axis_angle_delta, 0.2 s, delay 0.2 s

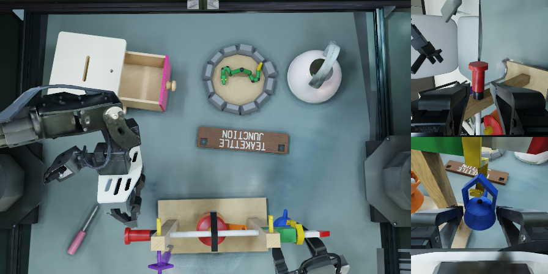R -102 -171 109, 81 25 -53, 28 -96 -3, 44. L -63 123 203, -77 -1 -64, 64 2 -77, 23. Camera 2 -8 858, 12 0 -99, -1 -100 0

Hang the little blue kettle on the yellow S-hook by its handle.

right position: 0.2 0.0 -1.0; rotation: -0.02 -1.00 -0.06 4.7; gripper: 0.0
left position: 0.0 0.0 0.0; rotation: 0.72 0.04 0.70 0.1; gripper: 2.4
